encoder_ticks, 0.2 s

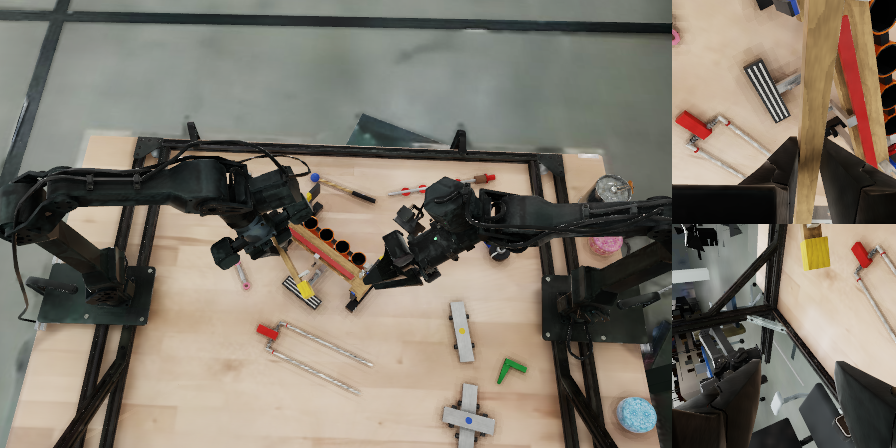R joints -6 81 61 -12 -27 78, -30 -42 254, -38 79 -48, 13 -47 -87, 37. L joints 14 86 70 -54 6 -106, 52 126 178, -3 -35 -93, 48 -83 30, 10. Camera -305 29 1070, 42 0 -91, 3 -100 2
1976,2970,2736,1913,1738,2936,37,2202,3032,2845,1428,2115,841,10

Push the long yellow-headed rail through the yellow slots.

1976,2971,2736,1913,1738,2936,36,2153,3032,2858,1543,2134,727,0
